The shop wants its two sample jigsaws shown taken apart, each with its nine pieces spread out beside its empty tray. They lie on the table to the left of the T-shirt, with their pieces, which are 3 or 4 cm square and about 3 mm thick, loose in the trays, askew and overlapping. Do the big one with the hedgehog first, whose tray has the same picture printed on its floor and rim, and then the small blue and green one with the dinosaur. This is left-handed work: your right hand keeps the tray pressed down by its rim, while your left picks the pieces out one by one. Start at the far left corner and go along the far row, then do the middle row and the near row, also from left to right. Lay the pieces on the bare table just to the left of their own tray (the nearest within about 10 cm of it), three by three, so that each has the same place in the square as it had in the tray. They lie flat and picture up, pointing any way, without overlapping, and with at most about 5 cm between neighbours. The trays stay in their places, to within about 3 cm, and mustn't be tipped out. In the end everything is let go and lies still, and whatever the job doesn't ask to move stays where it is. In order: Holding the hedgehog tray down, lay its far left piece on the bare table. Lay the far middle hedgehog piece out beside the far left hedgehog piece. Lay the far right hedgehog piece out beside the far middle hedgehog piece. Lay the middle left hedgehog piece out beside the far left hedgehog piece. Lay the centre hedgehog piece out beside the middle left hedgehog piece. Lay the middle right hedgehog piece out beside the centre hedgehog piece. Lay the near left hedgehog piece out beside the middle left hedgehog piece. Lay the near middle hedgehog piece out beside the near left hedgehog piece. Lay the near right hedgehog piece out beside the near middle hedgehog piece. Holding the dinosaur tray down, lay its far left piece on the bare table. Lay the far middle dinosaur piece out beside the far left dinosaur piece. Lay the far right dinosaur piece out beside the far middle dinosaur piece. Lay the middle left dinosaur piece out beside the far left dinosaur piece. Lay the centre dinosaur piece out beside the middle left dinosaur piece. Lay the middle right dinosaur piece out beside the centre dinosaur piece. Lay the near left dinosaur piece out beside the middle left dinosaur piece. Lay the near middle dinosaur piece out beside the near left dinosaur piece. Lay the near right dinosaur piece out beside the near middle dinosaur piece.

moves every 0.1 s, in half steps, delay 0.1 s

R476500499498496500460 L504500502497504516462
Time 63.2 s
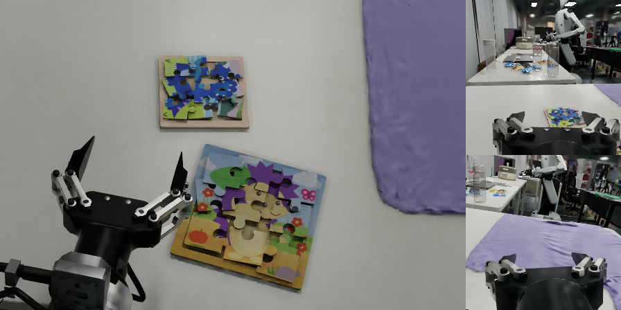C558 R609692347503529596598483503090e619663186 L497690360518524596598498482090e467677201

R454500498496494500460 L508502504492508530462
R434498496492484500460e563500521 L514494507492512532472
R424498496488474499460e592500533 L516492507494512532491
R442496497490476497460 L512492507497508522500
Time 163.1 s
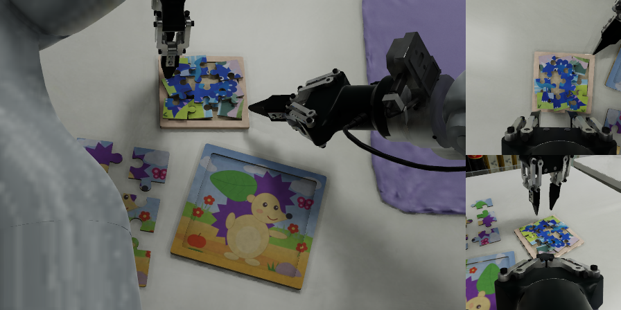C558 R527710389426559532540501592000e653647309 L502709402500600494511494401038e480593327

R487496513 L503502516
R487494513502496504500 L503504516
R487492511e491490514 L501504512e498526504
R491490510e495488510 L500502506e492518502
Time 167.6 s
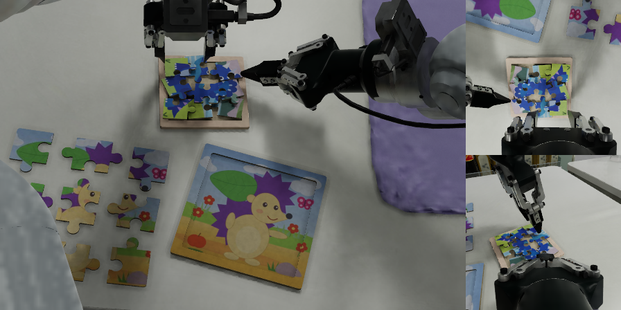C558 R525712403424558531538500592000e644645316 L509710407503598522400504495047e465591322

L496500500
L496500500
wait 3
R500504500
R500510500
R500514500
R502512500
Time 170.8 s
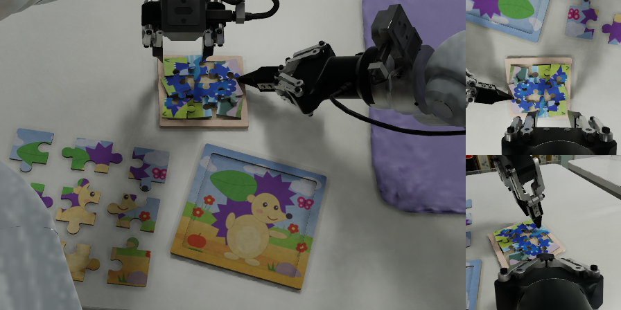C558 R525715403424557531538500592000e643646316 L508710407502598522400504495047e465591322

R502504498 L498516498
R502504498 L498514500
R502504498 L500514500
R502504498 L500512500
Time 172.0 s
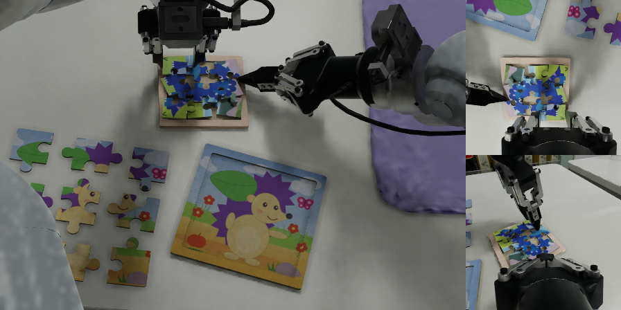C558 R525715403424557531538500592000e643646316 L507714408502598522400504493038e465593323

R502504498 L502490498500500500494
R502504498 L502480500500500498494
R502504498 L500472502500500498504
R502504498 L498478504
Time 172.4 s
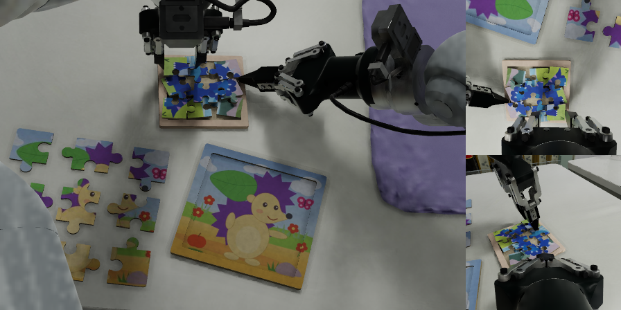C558 R525715403424557531538500592000e643646316 L507712407502598521400504493038e465592322

R502504498 L502488504
R502504498 L500496502
R502504498 L500496502
R502504498 L500496504
R502504498 L500496504
R502504498 L500496502
R502504498
R502504498
R502504498
R502504498
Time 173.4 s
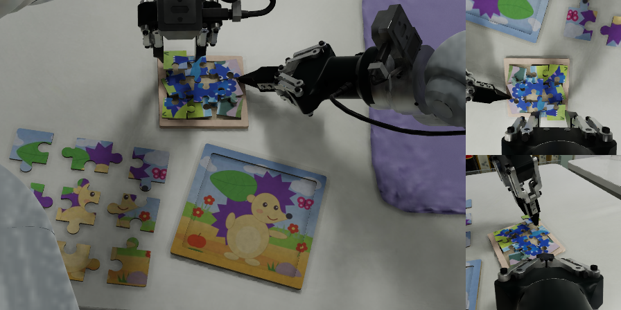C558 R525715403424557531538500592000e643646316 L507710407503598521400504493038e464591322

R502504498 L476494507
R502504498 L451488511502500502500
R502504498 L427488516
R502504498 L423496514
R502504498 L429500512
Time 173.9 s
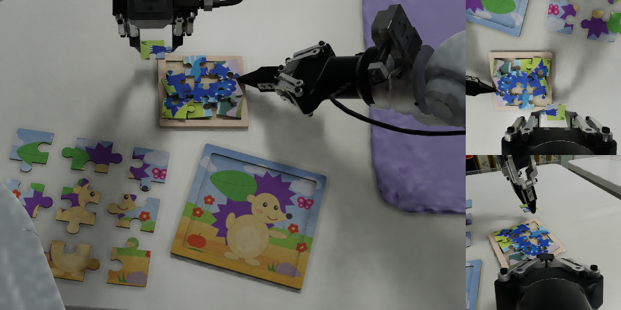C558 R525715403424557531538500592000e643646316 L498708409503597522400504494038e461590320

R502504498 L429502514502498502500
R502504498 L427506512
R502504498 L429510508500500502500e492498496
R502504498 L431512510502500504500e498498498
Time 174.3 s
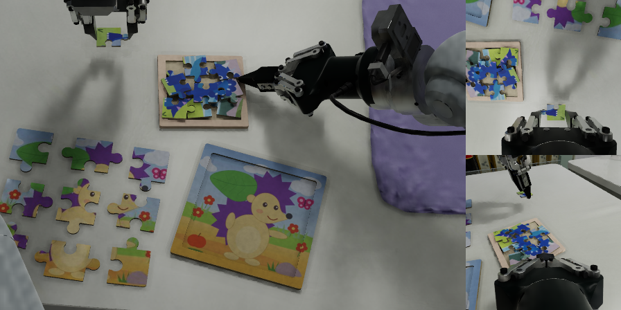C558 R525715403424557531538500592000e643646316 L485708412502597523400504494038e457591318

R502504498 L435512511
R502504498 L445510509
R502504498 L456512504
R502504498 L468516502
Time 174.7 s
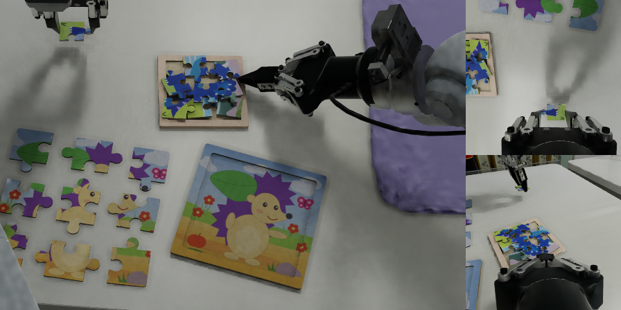C558 R525715403424557531538500592000e643646316 L474709415501597525400502494038e456592318

R502504498 L474518501e516498507
R502504498 L476518499e518494509
R502504498 L476512501
R502504498 L482506505
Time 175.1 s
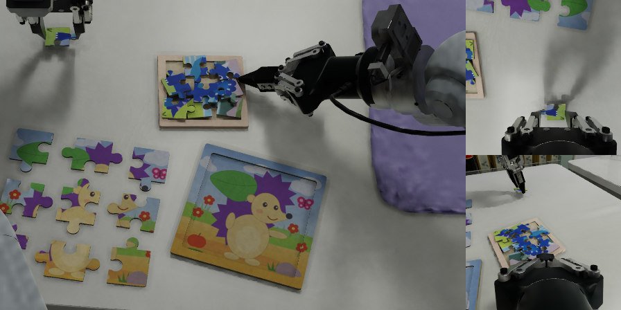C558 R525715403424557531538500592000e643646316 L470712415501597524400503494038e457592319

R502504498 L488512501
R502504498 L492520496
R502504498 L494520496e520498509
R502504498 L494514498500500502514e522492509
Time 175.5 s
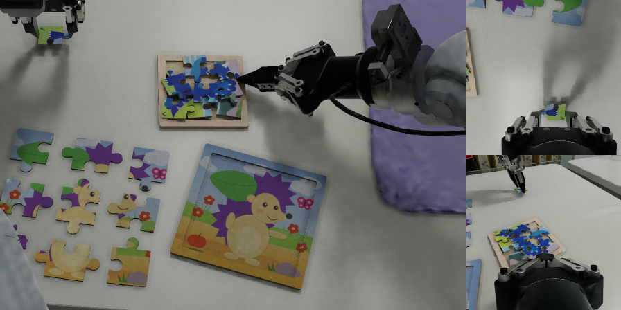C558 R525715403424557531538500592000e643646316 L469714415501597524400503494038e458593319

R502504498 L490506499500500504509
R502504498 L494500500500500502505
R502504498
R502504498
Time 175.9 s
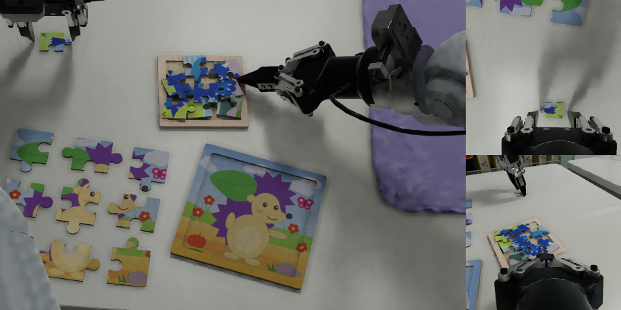C558 R525715403424557531538500592000e643646316 L468715415500597524400502494047e460592320

R502504498
R502504498
R502504498
R502504498
R502504498
R502504498 L504488498
R502504498 L506478498
R502504498 L528468500500498500494
R502504498 L546464497500496500494
R502504498 L572472494498498498494
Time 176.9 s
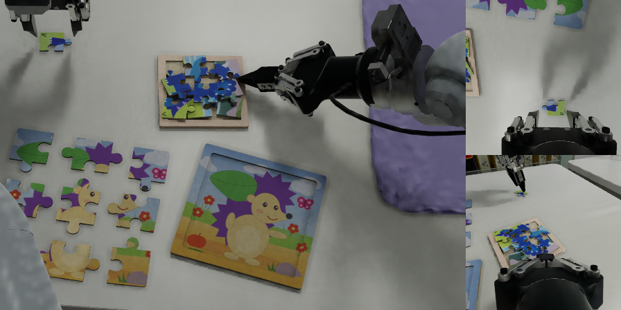C558 R525715403424557531538500592000e643646316 L470711415499597524400501492043e461589320

R502504498 L578482494498496500500e538474510
R502504498 L576492494e538480510
R502504498 L573496492498498502500
R502504498 L571500492498496500500
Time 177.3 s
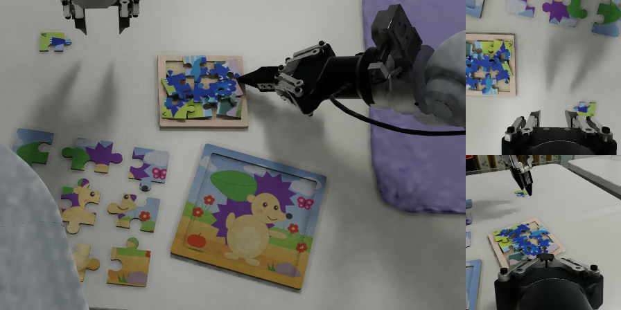C558 R525715403424557531538500592000e643646316 L485707413498597523401500489039e468585321

R502504498 L576500494500496500500
R502504498 L574502494
R502504498 L566502494498498500500e514514509
R502504498 L554502495e504520506
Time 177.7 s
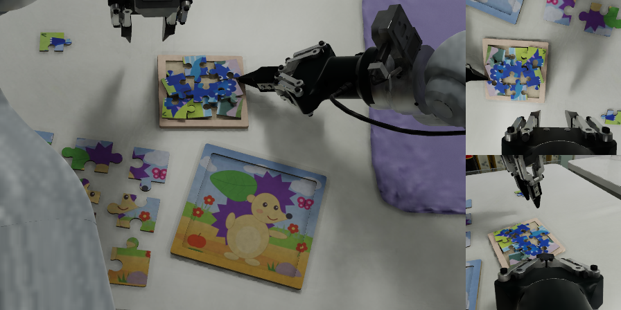C558 R525715403424557531538500592000e643646316 L498708412496597522401499487039e473584323

R502504498 L548506497498496498500
R502504498 L532504498
R502504498 L530506498
R502504498 L522506499e492520502
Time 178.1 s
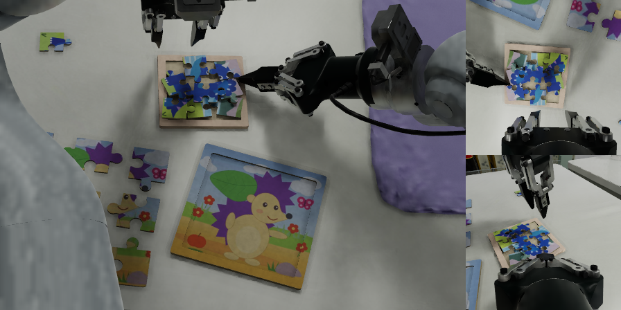C558 R525715403424557531538500592000e643646316 L506708411496598521401499485039e475587324

R502504498 L522508497e488524503
R502504498 L522508497
R502504498 L516506499
R502504498 L516506499
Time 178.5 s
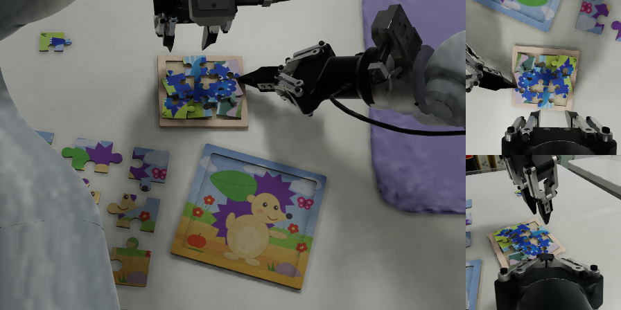C558 R525715403424557531538500592000e643646316 L509709411496598521401499485039e474589325

R502504498 L518508499
R502504498 L514506499e492522502
R502504498 L506502500e488520499
R502504498 L504502500
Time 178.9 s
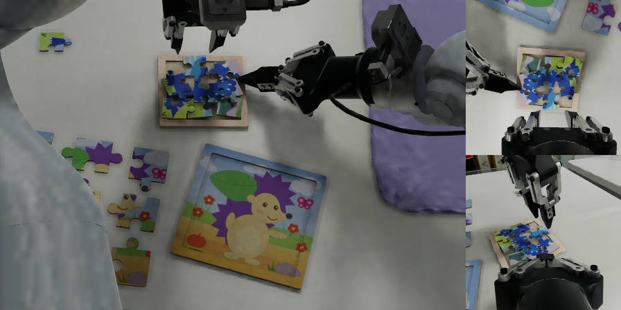C558 R525715403424557531538500592000e643646316 L511710411495598521401498485039e475591325

R502504498
R502504498
R502504498
R502504498
R502504498
R502504498
R502504498 L500512500
R502504498 L502522498
R502504498 L502524498
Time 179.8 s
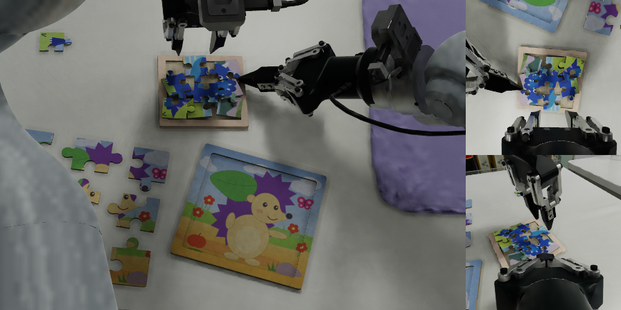C558 R525715403424557531538500592000e643646316 L512711411496598521401499485039e474593325

R502504498 L502516498
R502504498 L498508500e492520500
R502504498 L500506500e490520499
R502504498 L504504500498498498494
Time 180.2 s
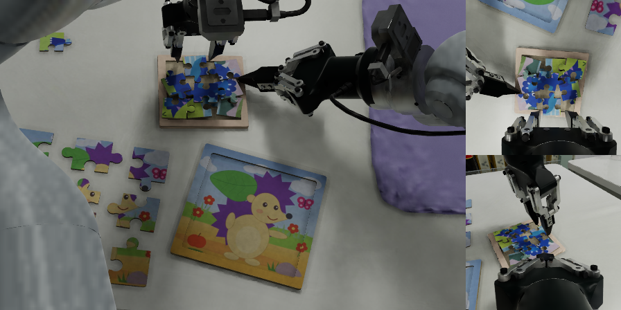C558 R525715403424557531538500592000e643646316 L511714411495598521401499485039e473595326

R502504498 L504502500500498500494
R502504498 L502502500500500500488
R502504498 L504502496500500500488
R502504498 L502500496500500500488
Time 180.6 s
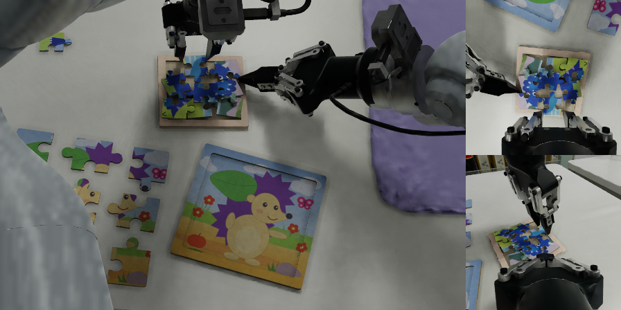C558 R525715403424557531538500592000e643646316 L512714411496598521401499484030e473597326

R502504498 L502500498500500500488e490510497
R502504498 L500494498500500500494e488510497
R502504498 L502490500500500498494
R502504498 L500480502500500500494
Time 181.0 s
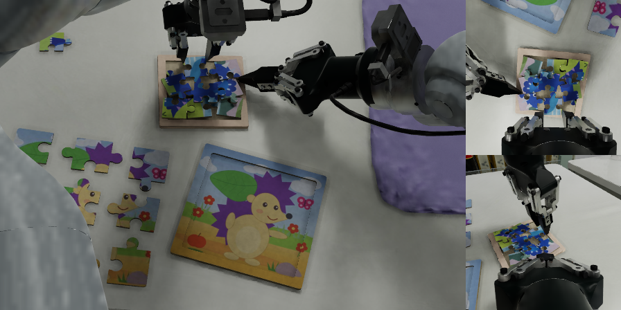C558 R525715403424557531538500592000e643646316 L512714410496598520401499484028e471597325

R502504498 L500470504500500500504
R502504498 L500474504
R502504498 L500486504
R502504498 L498496502
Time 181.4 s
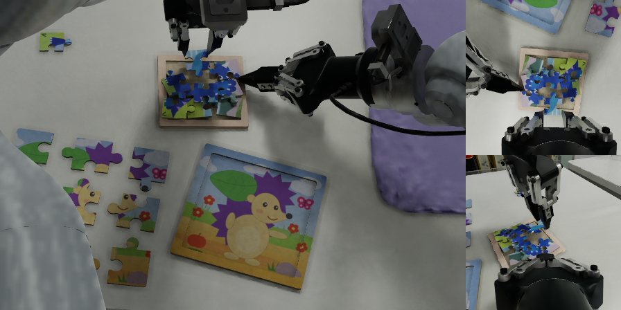C558 R525715403424557531538500592000e643646316 L512710410496598520401499484028e471596325

R502504498 L500496502
R502504498 L500496502
R502504498 L500496502
R502504498
R502504498
R502504498
R502504498 L471492508502502502500
R502504498 L443486515504506502500
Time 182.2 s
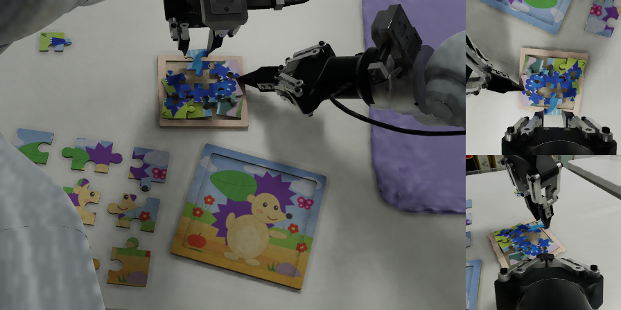C558 R525715403424557531538500592000e643646316 L512710411496598520401499485028e470595325

R502504498 L423490518504506500500
R502504498 L421498516502506500500
R502504498 L427502514502506502500
R502504498 L427504516504504502500
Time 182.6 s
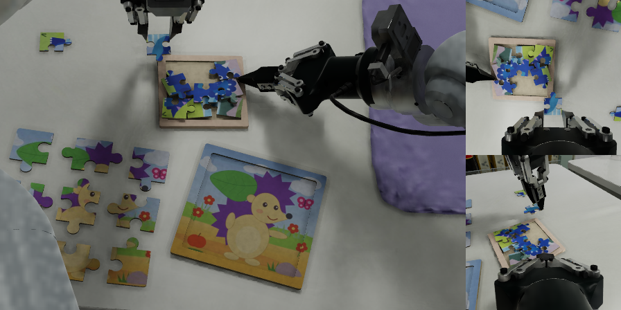C558 R525715403424557531538500592000e643646316 L498708414497597523400499490028e464595322

R502504498 L431508512502504502500
R502504498 L437510511502504502500
R502504498 L456512508
R502504498 L466516504500502500500
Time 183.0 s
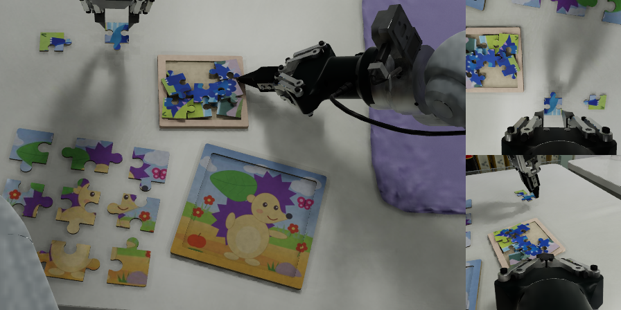C558 R525715403424557531538500592000e643646316 L486708417497597526400498494028e460595320

R502504498 L472518502e508496504
R502504498 L472518500e512494505
R502504498 L474512503
R502504498 L480508505502502502500
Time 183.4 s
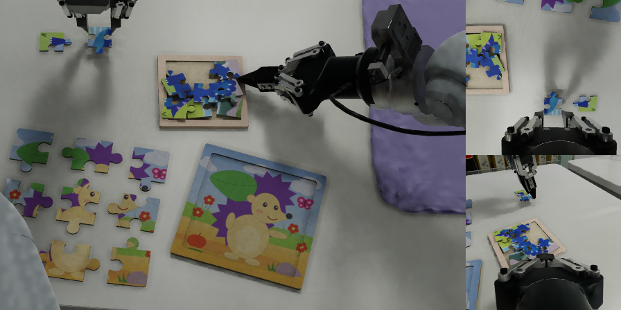C558 R525715403424557531538500592000e643646316 L482711418497597526400499494028e460596321

R502504498 L488508501
R502504498 L492514498e514496507
R502504498 L494516498e520496509
R502504498 L490516499
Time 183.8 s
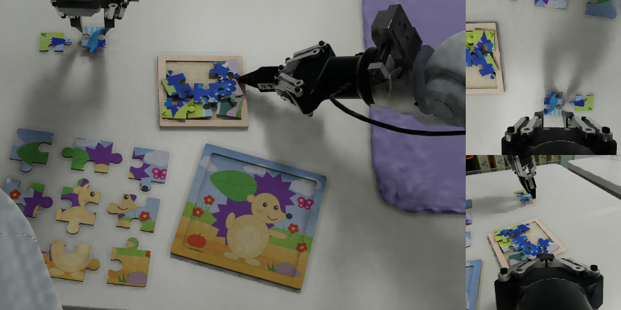C558 R525715403424557531538500592000e643646316 L480713418498596526400499495028e461595321

R502504498 L490510501
R502504498 L496508500498500500514
R502504498 L498506498498500500509
R502504498 L498504500500500502505e512494505
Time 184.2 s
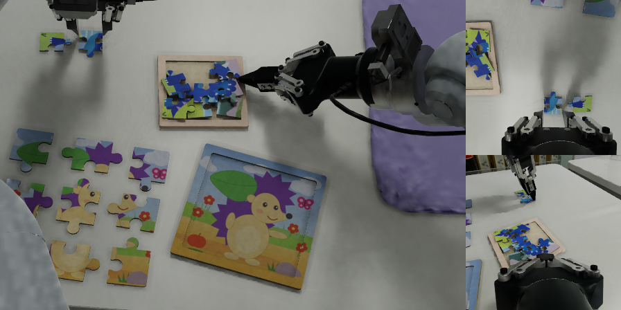C558 R525715403424557531538500592000e643646316 L479714419497596526400499495034e462595322

R502504498 L498504498e512492505
R502504498
R502504498
R502504498
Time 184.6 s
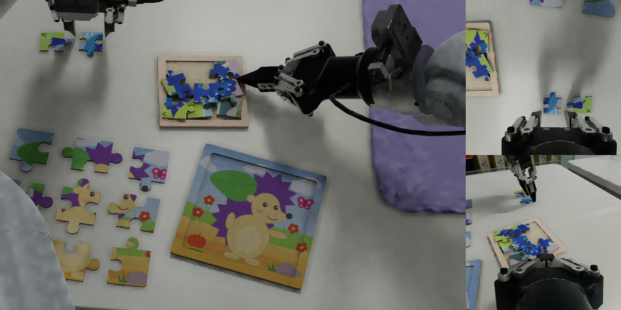C558 R525715403424557531538500592000e643646316 L479715419497596526400498495036e463595322

R502504498
R502504498
R502504498
R502504498
R502504498
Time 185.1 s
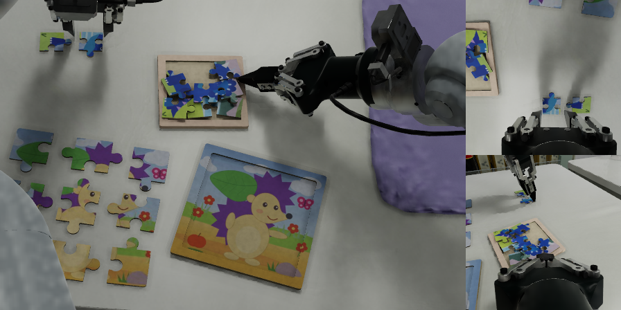C558 R525715403424557531538500592000e643646316 L479715418497596526400498495036e464594322

R502504498
R502504498 L504488500
R502504498 L508478498
R502504498 L526468493498496498512
R502504498 L545466486494494496512
R502504498 L567474486492494494509
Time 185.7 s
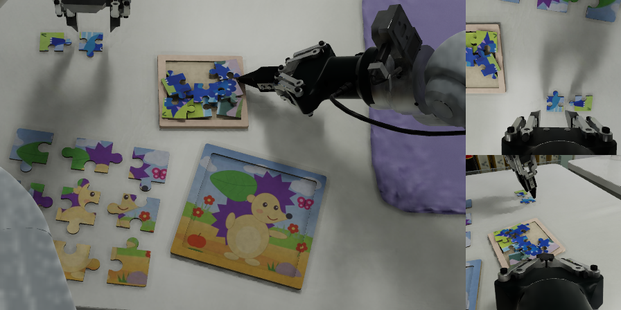C558 R525715403424557531538500592000e643646316 L482710417497597525400498493043e464592322

R502504498 L575484486494492496500
R502504498 L571492482494492496500
R502504498 L573494480492492496500
R502504498 L571496484492492496500
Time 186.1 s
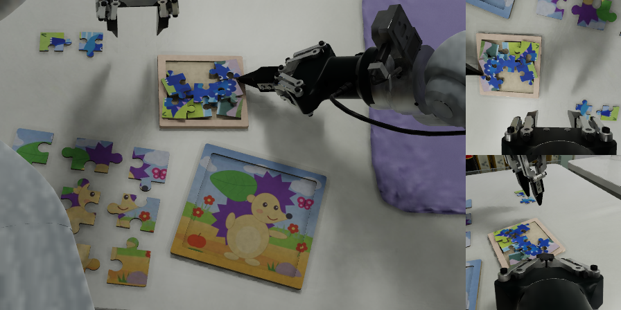C558 R525715403424557531538500592000e643646316 L495708414498598520401501487048e469589323

R502504498 L573498486494492496500
R502504498 L565504485494492496500
R502504498 L559508483494494498500e512522509
R502504498 L553508487496494498500e506526506
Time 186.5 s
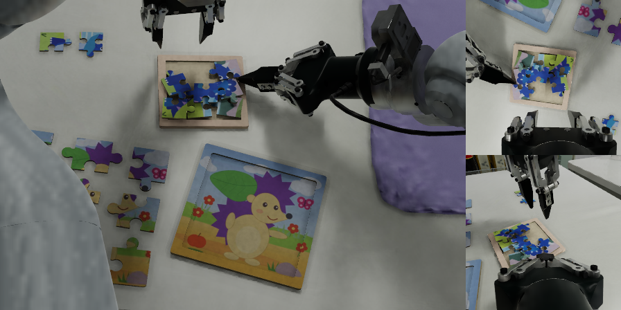C558 R525715403424557531538500592000e643646316 L508707411499599515402502481048e474589325

R502504498 L547504491496494496500
R502504498 L530502492
R502504498 L524506495498498498500
R502504498 L520508495e496522502
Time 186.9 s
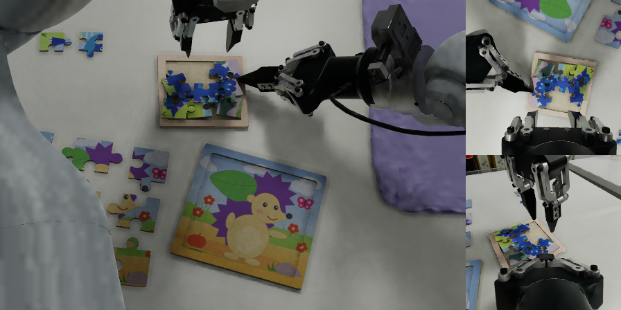C558 R525715403424557531538500592000e643646316 L516708409500599513403503477048e476592326

R502504498 L518510495e492526502
R502504498 L520508495
R502504498 L514506495498498498500
R502504498 L516506495
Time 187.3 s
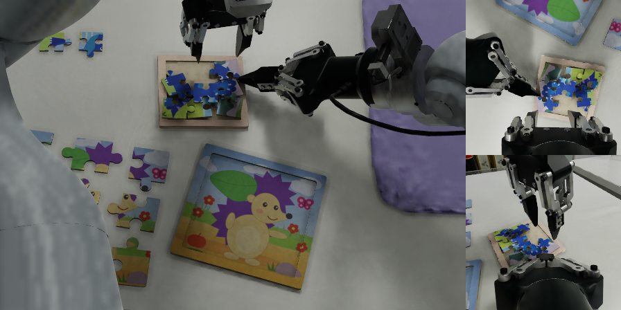C558 R525715403424557531538500592000e643646316 L519709408501599513403504477048e475595326

R502504498 L516508495
R502504498 L510506497e494522502
R502504498 L504504498e490520499
R502504498 L504502498
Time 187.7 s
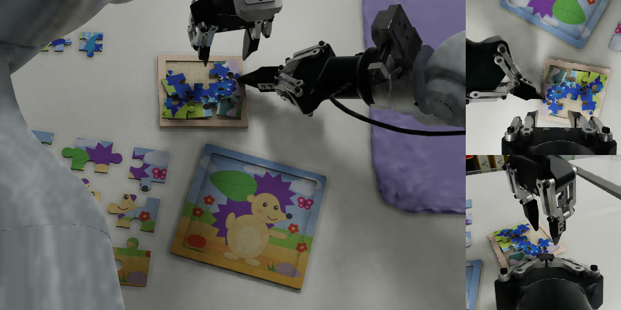C558 R525715403424557531538500592000e643646316 L521710408501599512403504476048e476597327

R502504498
R502504498
R502504498
R502504498
R502504498
R502504498
R502504498 L500512498498498500500
R502504498 L500524498
R502504498 L502524498
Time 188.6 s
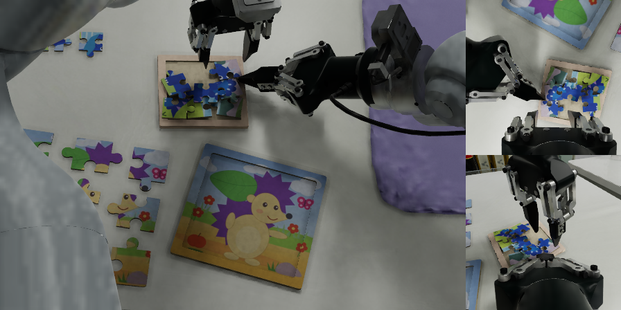C558 R525715403424557531538500592000e643646316 L521711407501599512403504475048e475599327

R502504498 L502518498
R502504498 L500510500e492520500
R502504498 L500508500e490520499
R502504498 L504504500500500498494
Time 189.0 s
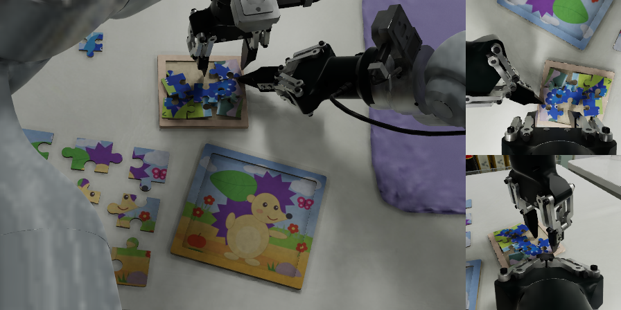C558 R525715403424557531538500592000e643646316 L521715407501599511403503476048e475602327

R502504498 L502502500500500498494
R502504498 L500502498500500500488
R502504498 L500502498500500500488
R502504498 L502502498500500500488
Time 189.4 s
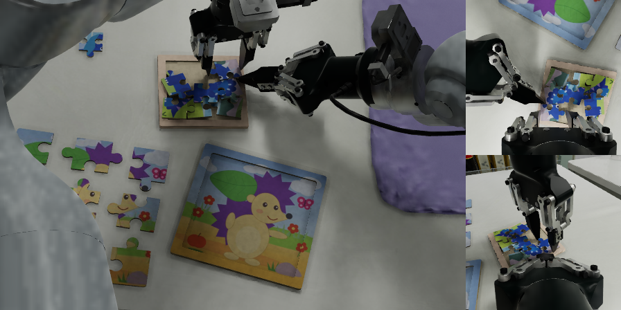C558 R525715403424557531538500592000e643646316 L521715408502599512403504475040e474603327

R502504498 L500502498500500500488
R502504498 L500502498500500500494
R502504498 L500502498500500500494
R502504498 L500500498500500500494
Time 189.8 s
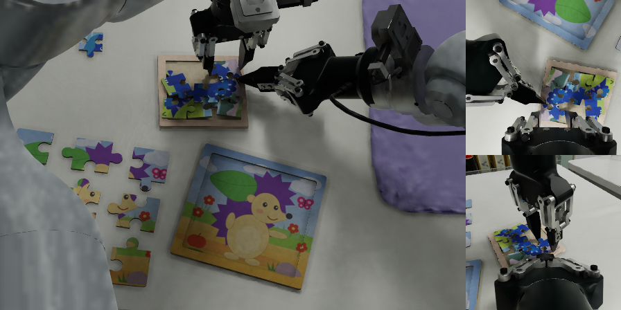C558 R525715403424557531538500592000e643646316 L521715407502599512403504475038e474603327

R502504498 L500500498500500500504
R502504498
R502504498 L500498498
R502504498 L500494500
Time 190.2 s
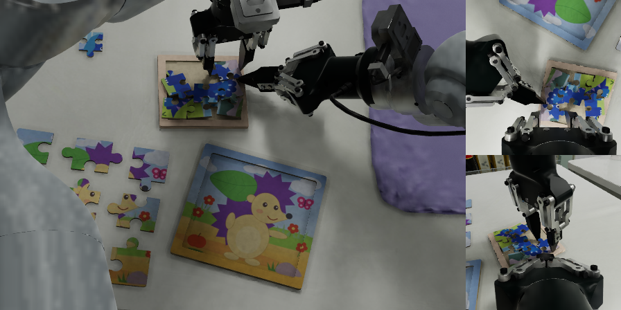C558 R525715403424557531538500592000e643646316 L521715407502599512403504475038e474603327

R502504498 L500490500
R502504498 L500478500e490502497
R504504500 L500468502e486500495
R504504500 L508476502
